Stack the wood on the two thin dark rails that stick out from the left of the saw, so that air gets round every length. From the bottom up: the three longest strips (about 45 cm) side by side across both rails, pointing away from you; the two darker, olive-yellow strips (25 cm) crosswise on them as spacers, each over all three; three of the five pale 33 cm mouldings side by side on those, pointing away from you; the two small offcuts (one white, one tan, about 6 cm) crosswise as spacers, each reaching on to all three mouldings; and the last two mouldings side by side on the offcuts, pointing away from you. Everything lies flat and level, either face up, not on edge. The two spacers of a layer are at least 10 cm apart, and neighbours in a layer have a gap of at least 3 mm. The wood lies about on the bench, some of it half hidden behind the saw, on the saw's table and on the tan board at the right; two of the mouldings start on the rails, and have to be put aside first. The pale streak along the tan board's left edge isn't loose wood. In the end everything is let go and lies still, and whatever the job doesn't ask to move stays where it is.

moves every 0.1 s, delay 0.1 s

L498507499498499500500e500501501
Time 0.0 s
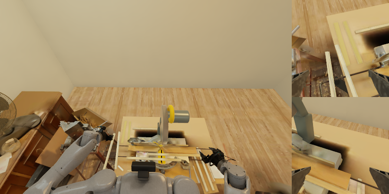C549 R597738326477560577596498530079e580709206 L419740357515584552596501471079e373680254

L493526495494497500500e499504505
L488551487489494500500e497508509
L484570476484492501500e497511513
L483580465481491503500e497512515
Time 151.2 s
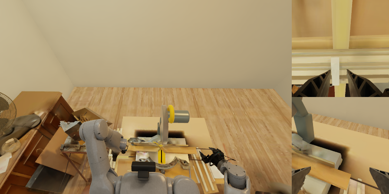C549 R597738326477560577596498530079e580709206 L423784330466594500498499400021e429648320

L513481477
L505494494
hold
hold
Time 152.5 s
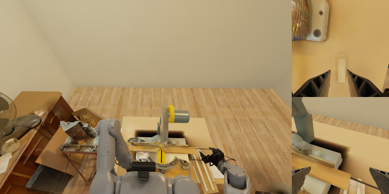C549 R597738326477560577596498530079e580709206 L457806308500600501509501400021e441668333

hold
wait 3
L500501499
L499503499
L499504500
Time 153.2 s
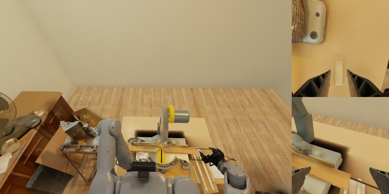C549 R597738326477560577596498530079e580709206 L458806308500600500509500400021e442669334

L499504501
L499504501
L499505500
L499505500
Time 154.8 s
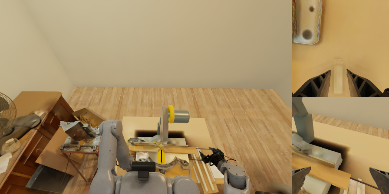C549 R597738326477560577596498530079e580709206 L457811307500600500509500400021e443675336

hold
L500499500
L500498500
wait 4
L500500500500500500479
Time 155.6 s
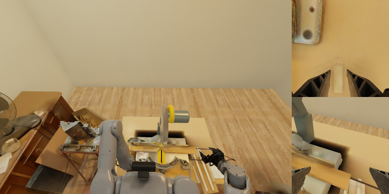C549 R597738326477560577596498530079e580709206 L457811307500600500509500400021e443674336

L500500500500500500479
L500500500500500500491
L500500500500500500491
L500500500500500500491
L499488501
L498476502
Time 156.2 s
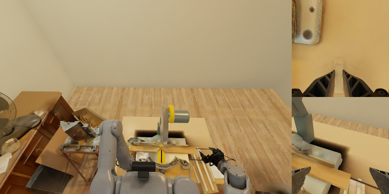C549 R597738326477560577596498530079e580709206 L457810307500600500509500400010e442672335

L489467515500501500491
L479464526500502500491
L475463537
L477464539501501500491
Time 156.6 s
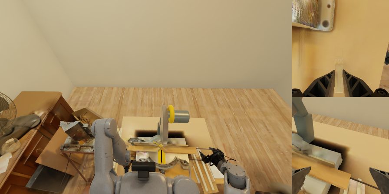C549 R597738326477560577596498530079e580709206 L452798313500600498507498400010e437657328

L480465543
L482466546
L484467547
L485468546
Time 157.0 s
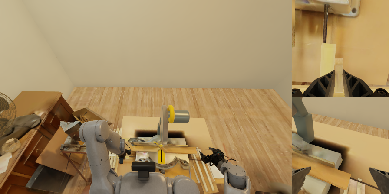C549 R597738326477560577596498530079e580709206 L444784327500600497505497400010e432643316

L491480530
L497493513
hold
hold
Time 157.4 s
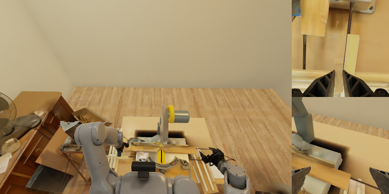C549 R597738326477560577596498530079e580709206 L440777337500600499506499400010e431640312

L498501506500501500491e501502502
L495505520501501499491e500507509
L488509536501501498491e500514516
L481512548501502499491e499521522
L472514554501502500491e499525524
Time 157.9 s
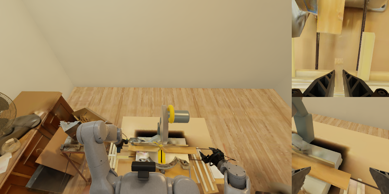C549 R597738326477560577596498530079e580709206 L438779347503600500504500400010e431643316

L467515552501503501491e498528524
L464514544501504503491e498527521
L469511533500504503491e499522516
L479507520499503502491e499515510
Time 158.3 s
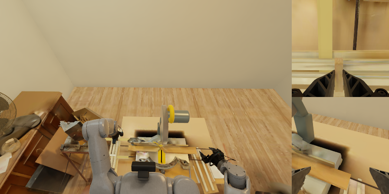C549 R597738326477560577596498530079e580709206 L425784365501600501498501400010e430653324

L490503508e500507504
L497501501
hold
hold
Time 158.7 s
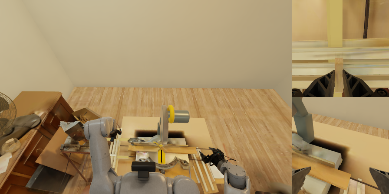C549 R597738326477560577596498530079e580709206 L421785369500600500496500400010e430656326

hold
L499502500
L499504500
L499505500
L499504500
L499504501
L499504501
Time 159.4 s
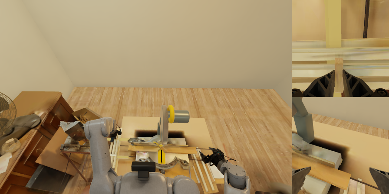C549 R597738326477560577596498530079e580709206 L421787368500600500496500400010e430657327

L499504501
L499504501
L499504501
L499505501
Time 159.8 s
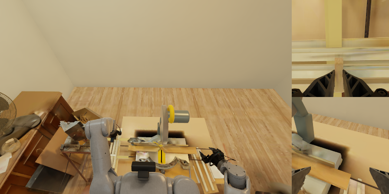C549 R597738326477560577596498530079e580709206 L421788368500600500496500400010e430658327

L500504501
L500502500
hold
hold
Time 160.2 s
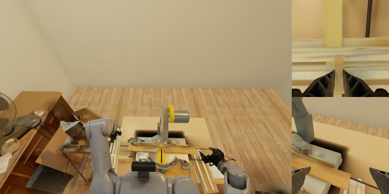C549 R597738326477560577596498530079e580709206 L420789368500600500496500400010e430659328

hold
L500501501501500500514
L500500501501500500512
L500500500500500500508
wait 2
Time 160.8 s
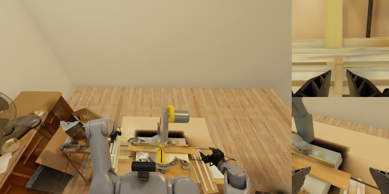C549 R597738326477560577596498530079e580709206 L420790369500600501496501400020e430658327

hold
L503488498
L505476496
L520467488
L533465479500499500500
L541465474
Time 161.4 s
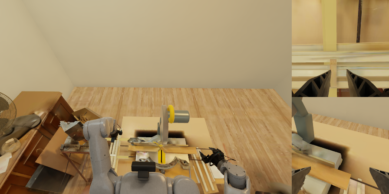C549 R597738326477560577596498530079e580709206 L426780365500600500497500400020e432651322

L540465474
L540465473501500500500
L540465474
L540465474
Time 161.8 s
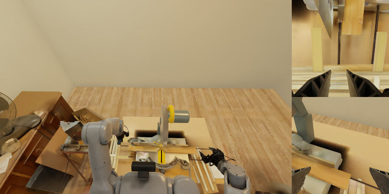C549 R597738326477560577596498530079e580709206 L442767355500600500498500400020e439638311

L540465475
L523479485
L507493496
hold
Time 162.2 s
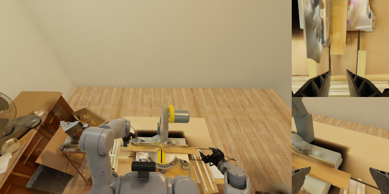C549 R597738326477560577596498530079e580709206 L455756347500600501497501400020e444631300

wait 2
R510513494498503500500e498500499
R532549476491509499500e494500496
R552594447482515498500e488499492
R550625415475516499500e484498490
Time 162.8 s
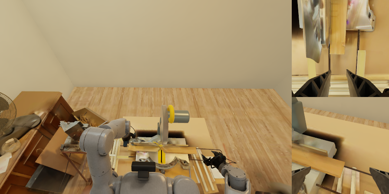C549 R607752320485567573597497522079e579709205 L455756347500600501498501400020e444631300

R525581439483510501500e489498493
R511577429482508501500e488498493
R505586412478506500500e487498493
R497572419481505502500e488498494
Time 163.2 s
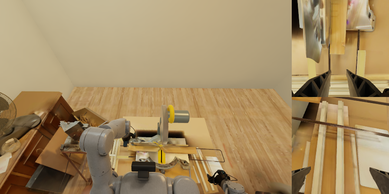C549 R619790291497585552600498509079e574708202 L455756347500600501498501400020e444631300

R496529464492502501500e495498497
R499506492
hold
hold
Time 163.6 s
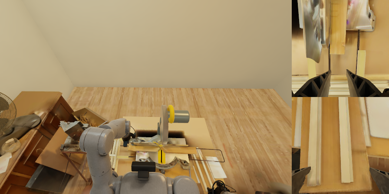C549 R619802277498591542600500506079e572708201 L455756347500600501498501400020e444631300

hold
R503500499500499500500e504499502
R508500500500496500500e510498505
R509500500500494500500e512498506
R506500500500497500500e508499504
R503500499
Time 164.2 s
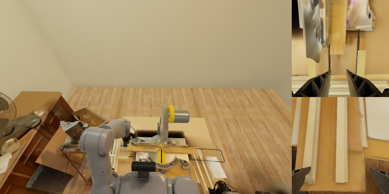C549 R621802277495591542599500511079e575707202 L455756347500600501498501400020e444631300

hold
hold
hold
hold
R500500502500499500460
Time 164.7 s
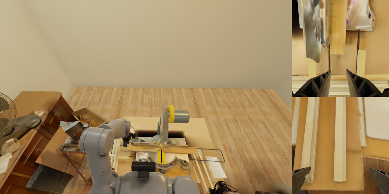C549 R621802277495591542599500511079e575707202 L455756347500600501498501400020e444631300

R499501503500499500460
R499502503500500500472
R499503504500500500491
R500503505
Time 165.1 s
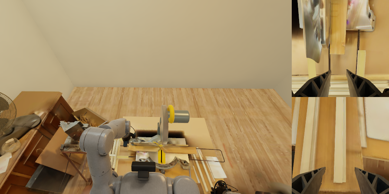C549 R621803277495591542599500512038e576707203 L455756347500600501498501400020e444631300

R500502504
R500502503
R500502504
R500503505
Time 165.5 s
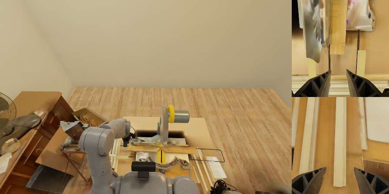C549 R621803278495591542599500512037e576708203 L455756347500600501498501400020e444631300

R500503504
R499503504
R500502504
R500502504
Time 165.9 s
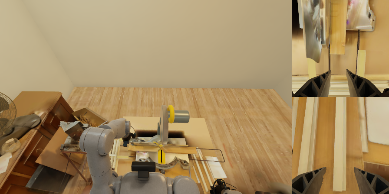C549 R621804279495591542599500512037e577709204 L455756347500600501498501400020e444631300

R500503503
R500504502
R500504503
R500504503
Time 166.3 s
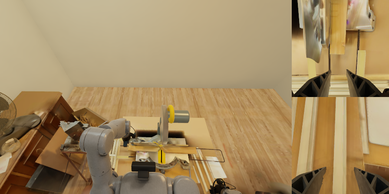C549 R621805280495591542599500512037e577709204 L455756347500600501498501400020e444631300

R500503503
R500503502
R500503501
R500504501
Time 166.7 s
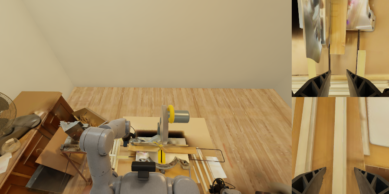C549 R621806281495591542599500512037e578710205 L455756347500600501498501400020e444631300

R500504501
R500504502
R500504502
R500503502
